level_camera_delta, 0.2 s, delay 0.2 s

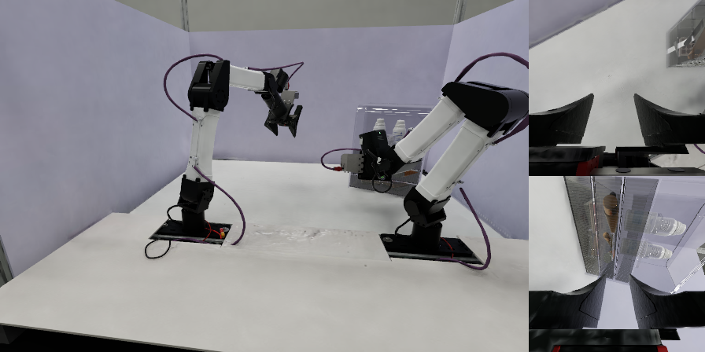R 415 270 918, 36 25 90, 4 -97 25, 44. L 85 187 1113, 43 66 61, 82 0 -57, 79. Camera 403, 0 32 95, 100 0 0

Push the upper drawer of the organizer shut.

done
